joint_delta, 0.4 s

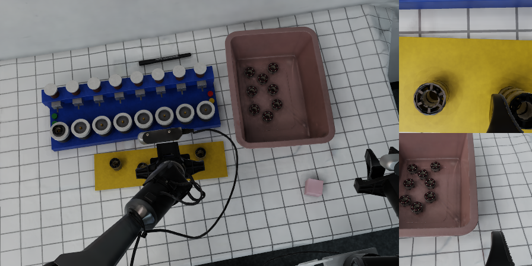R joints -10 32 -32 3 39 -4, 209 -330 234, 82 -12 -56, -13 -99 1, 37. L joints -45 105 -64 25 38 -60, 316 60 60, 38 -3 -93, -9 -100 0, 34. Camera 99 40 953, 29 -6 -95, -21 -98 0

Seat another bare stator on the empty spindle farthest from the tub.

R500500500500500500501 L500501502500498500498
